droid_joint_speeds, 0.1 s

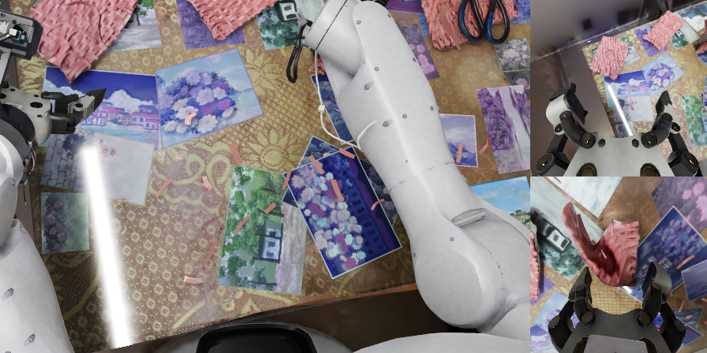R joints -38 -113 89 -39 -101 51 58, 567 -73 30, 34 -22 -91, -53 -85 0, 93. L joints 84 -84 -117 -117 62 -33 -70, 450 351 188, 76 -20 -61, -25 -97 1, 121. Camera 160 210 864, 23 -17 -96, -5 -98 17

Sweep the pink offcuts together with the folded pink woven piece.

[0.05, 0.00, 0.11, 0.23, 0.17, -0.02, -0.31, 0.24, 0.00, 0.00, 0.00, 0.00, 0.00, 0.00, 0.00, 0.00]
